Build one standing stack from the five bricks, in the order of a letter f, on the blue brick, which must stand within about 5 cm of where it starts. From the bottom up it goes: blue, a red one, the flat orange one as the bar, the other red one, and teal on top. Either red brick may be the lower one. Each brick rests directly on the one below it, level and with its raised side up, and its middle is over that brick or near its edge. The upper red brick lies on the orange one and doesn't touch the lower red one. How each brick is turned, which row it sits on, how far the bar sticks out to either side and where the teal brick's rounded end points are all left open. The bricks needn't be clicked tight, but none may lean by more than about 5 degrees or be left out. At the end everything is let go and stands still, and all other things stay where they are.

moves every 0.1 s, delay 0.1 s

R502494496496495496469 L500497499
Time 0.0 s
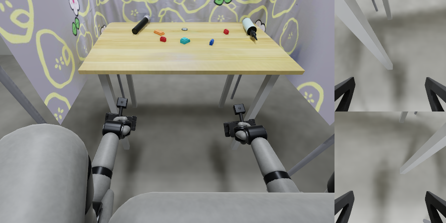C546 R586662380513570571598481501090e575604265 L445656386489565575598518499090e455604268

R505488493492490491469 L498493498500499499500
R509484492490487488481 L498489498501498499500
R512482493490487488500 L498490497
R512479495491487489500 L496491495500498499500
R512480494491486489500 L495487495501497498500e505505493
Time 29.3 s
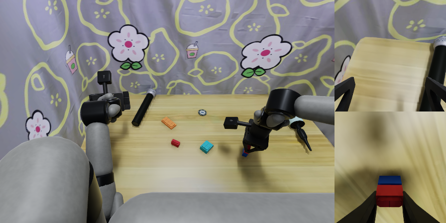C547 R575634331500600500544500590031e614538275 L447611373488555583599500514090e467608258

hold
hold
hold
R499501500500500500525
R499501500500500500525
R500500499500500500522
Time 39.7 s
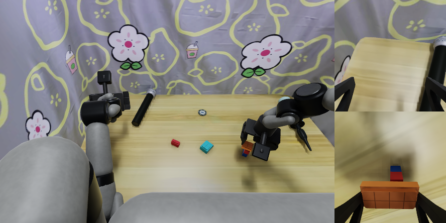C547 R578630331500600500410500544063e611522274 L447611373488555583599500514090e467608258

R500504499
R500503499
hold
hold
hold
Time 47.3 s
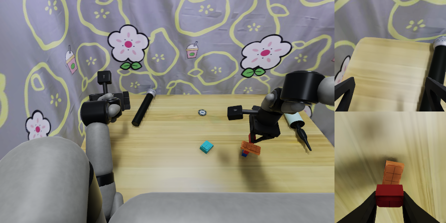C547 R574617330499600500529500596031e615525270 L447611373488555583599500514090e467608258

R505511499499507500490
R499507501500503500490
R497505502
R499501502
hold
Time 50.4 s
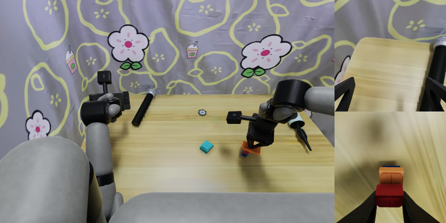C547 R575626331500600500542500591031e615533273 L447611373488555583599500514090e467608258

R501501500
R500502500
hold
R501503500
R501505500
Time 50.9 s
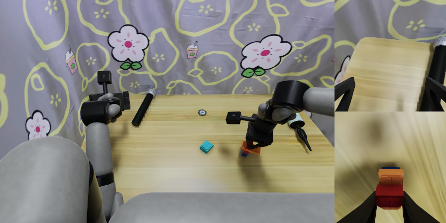C547 R575626331499600500543500590031e615533273 L447611373488555583599500514090e467608258

R501504500
R501503498
R501503498
R501503498
R501503498
R501503498
R501503498
R501503498
R501503498
R501503498
R501503498
R501503498
R501503498
R501500498
R501497498
R501495498
R501493498
R503487497499498500490
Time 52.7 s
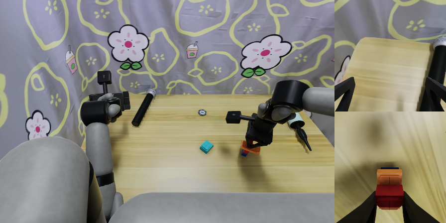C547 R575626331500600500543500590031e615533273 L447611373488555583599500514090e467608258

R505482496499495500490
R506481501501495500490
R504486504502496500490
R501496502501499500490
R499503501501501499490
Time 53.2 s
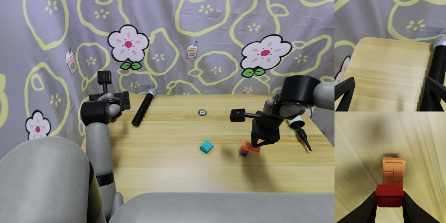C547 R577622330499600498540502592031e615529271 L447611373488555583599500514090e467608258

R498506501
R497507501500502500490
R498507500
R500505501
hold
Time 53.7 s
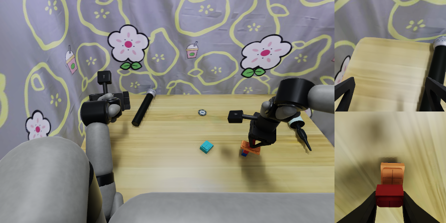C547 R576624330500600499541501591031e615531272 L447611373488555583599500514090e467608258

hold
R500498502
R500498502
R500498501
R501498501
hold
R501500501500501500490
R501501502
R500502502500502500490
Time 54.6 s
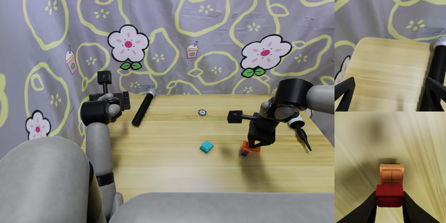C547 R576625331500600500542500591031e615532273 L447611373488555583599500514090e467608258

R498503499
R498503498
R499503499
R499503499
R499503499
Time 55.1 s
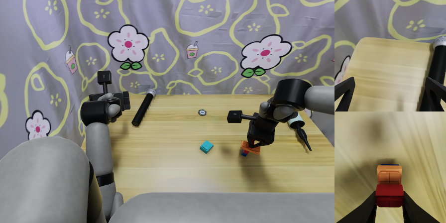C547 R576626331500600500543500590031e615533273 L447611373488555583599500514090e467608258

R498502500
R498502500
R499504500
R500505499
R500504499
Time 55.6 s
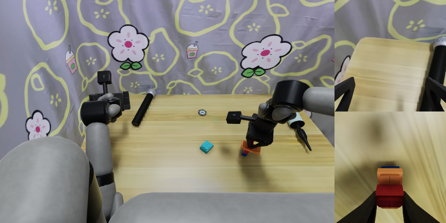C547 R576627331500600500543500590031e615533274 L447611373488555583599500514090e467608258

R500503499
hold
hold
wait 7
R499499500500501500525
R499499500500501500525
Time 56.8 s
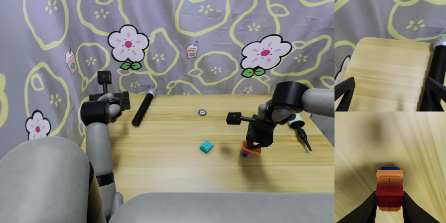C547 R576628331500600499544501590031e615534274 L447611373488555583599500514090e467608258

R499500500500500500522
R500499500500500500505
hold
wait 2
R500485500
R500471500
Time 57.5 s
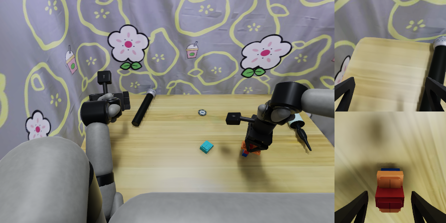C547 R576628331500600499544501590054e615533274 L447611373488555583599500514090e467608258

R496469501500492500500
R493475503501484499500
R485488503501479499500
R478494504501479500500
R476499506501479500500
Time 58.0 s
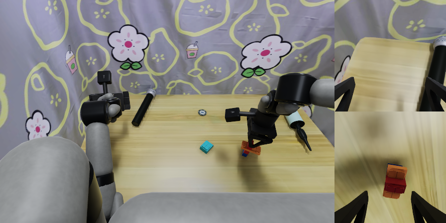C547 R572619330500600498525502597054e614527273 L447611373488555583599500514090e467608258

R475502505501479500500
R477503505501479500500
R478504505500479500500
R478504505500479500500
R477504504501480500500
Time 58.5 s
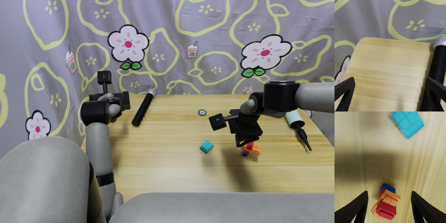C547 R560621332500600498489502599054e611527277 L447611373488555583599500514090e467608258

R477504504501479500500
R478505504500479500500
R479505504500479499500
R478505503501479499500
R477506503501479500500
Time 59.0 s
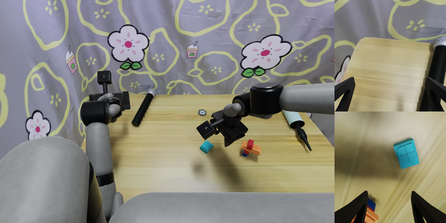C547 R548624334499600499455501589054e607529282 L447611373488555583599500514090e467608258

R478507503500479500500
R481511503500482499500
R482515502500485499500
R489510500500491500500
R496505497499497500500
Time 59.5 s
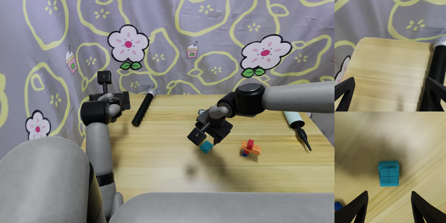C547 R538627336499600500431499572054e602532288 L447611373488555583599500514090e467608258

R501501498
hold
hold
hold
hold
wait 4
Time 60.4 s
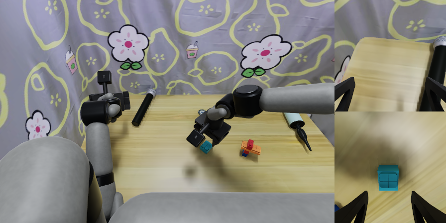C547 R538628336500600500430500571054e602534289 L447611373488555583599500514090e467608258

hold
R500511499500499500500
R500522498
R500527497
R496523498
R495513501
R496506501
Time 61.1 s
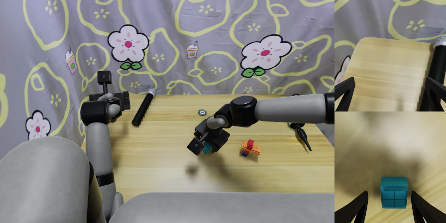C547 R540638334501600499429502571054e601539290 L447611373488555583599500514090e467608258

R496501502501499500460
R497500502501499500460
R498499501501500501460
R498499501501500501471
R498499502501500501471
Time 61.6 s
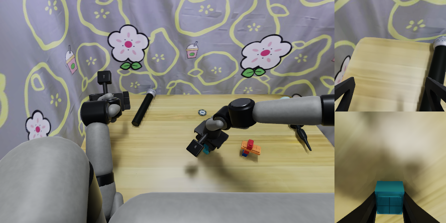C547 R539639334501600499429501570031e600539290 L447611373488555583599500514090e467608258

R498499502500500500471
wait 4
R501485500500499500490
R503471500501497500490
R516458497501494499490
R532453498502493498490
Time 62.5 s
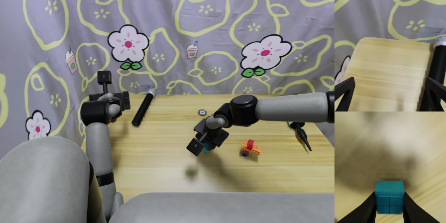C547 R538634333500600499426500567031e602536288 L447611373488555583599500514090e467608258

R548459497502493497490
R554466495502492497490
R556471493501492497490
R555471493502492498490
R546482498502494498490
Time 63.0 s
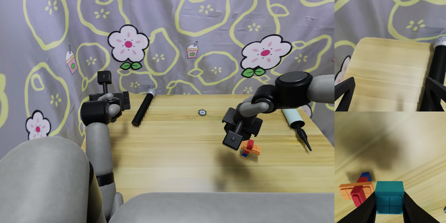C547 R560616330503600501416502554031e610520274 L447611373488555583599500514090e467608258

R538494501502496498490
R520504503501496500490
R507507503500497501490
R502507503
R499506501499499501490
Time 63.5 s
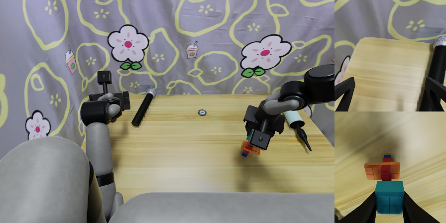C547 R573615331504600503413502549031e613516267 L447611373488555583599500514090e467608258

R499502501
hold
hold
hold
R499501500500498501490
R500503499
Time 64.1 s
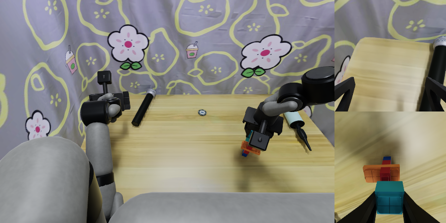C547 R573616331503600502412502548031e613517268 L447611373488555583599500514090e467608258

R502505500499499501490
R501506501499499501490
R501506502499499501490
R500506502
R501503501
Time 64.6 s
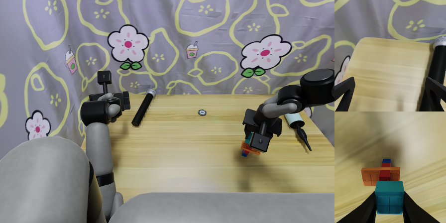C547 R573619331501600500411501546031e613519270 L447611373488555583599500514090e467608258

hold
hold
hold
R500501501500499500490
R500502501
R500503501499498501490
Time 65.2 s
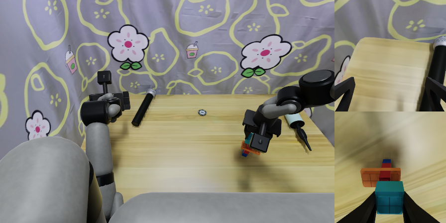C547 R573620331501600500411501545031e612519270 L447611373488555583599500514090e467608258

R500503501
R501503501
R500502500
R500502501
R500502501
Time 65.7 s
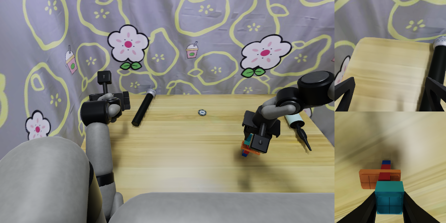C547 R573621331500600499410501544031e612520271 L447611373488555583599500514090e467608258

R500503501
R501505500
R501505500
R500502500
hold
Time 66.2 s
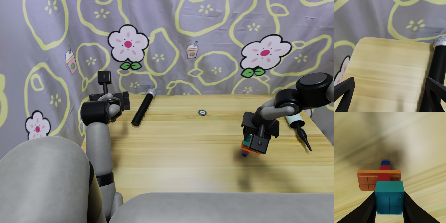C547 R573623332500600499410500543031e612521272 L447611373488555583599500514090e467608258

hold
R501501500500500500525
R501501500500500500525
R501501500500500500522
R500500500500500500504
hold
